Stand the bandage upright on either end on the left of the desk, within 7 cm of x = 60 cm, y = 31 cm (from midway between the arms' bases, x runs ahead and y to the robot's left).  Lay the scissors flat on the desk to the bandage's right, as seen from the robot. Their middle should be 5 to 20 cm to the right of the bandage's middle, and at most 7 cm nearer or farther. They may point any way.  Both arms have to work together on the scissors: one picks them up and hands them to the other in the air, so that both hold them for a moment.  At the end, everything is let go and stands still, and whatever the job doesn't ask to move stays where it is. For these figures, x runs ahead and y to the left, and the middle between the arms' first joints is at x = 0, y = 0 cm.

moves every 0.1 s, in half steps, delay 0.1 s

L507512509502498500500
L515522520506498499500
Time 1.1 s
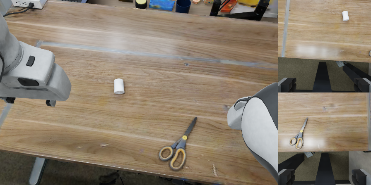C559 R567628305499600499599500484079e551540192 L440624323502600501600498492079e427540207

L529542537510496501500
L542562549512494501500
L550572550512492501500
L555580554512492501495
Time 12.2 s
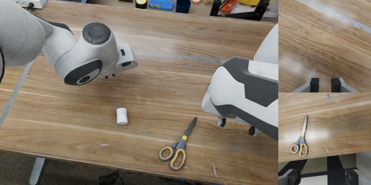C559 R559649319492598481596502470062e555534228 L471686386500597525595492530016e431561301

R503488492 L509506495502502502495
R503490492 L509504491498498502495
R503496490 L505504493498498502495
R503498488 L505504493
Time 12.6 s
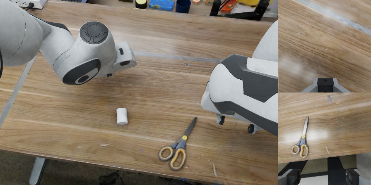C559 R559649320492598482596503470063e555534229 L471686387501597526595491529000e430561301

R503500488 L505504493
R503500488 L510502479502498504507
R503500488 L514502464505500505507
R503500488 L521500437513504508517
R503500488 L524494413520506512516
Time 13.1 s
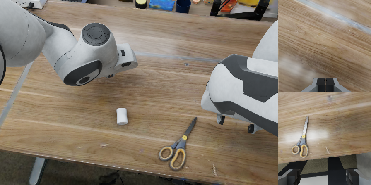C559 R559649320492598482596503470063e555534229 L473687385501596528596491527008e433561300

R503498490 L519486407522504512509
R503498492 L520476399522504512514
R503498494 L520470397524504511514
R503498496 L518470397523504509509
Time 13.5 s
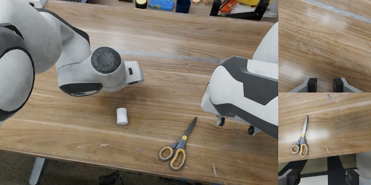C559 R559649319492598482595503470063e555534228 L478688373497592538598495521032e443557295

R504498498 L518470395525504509514
L518470397525504509514
L512472402527502509510
L509472410527500509514
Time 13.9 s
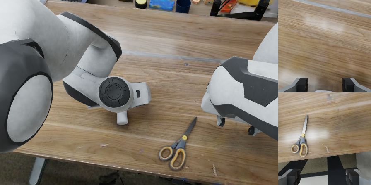C559 R559648319492598482595503470063e555533228 L482687360496589546599497516046e450553289

L507472421525500509514
L504472433523500507510
L500472446521500506500
L497474456519500504500
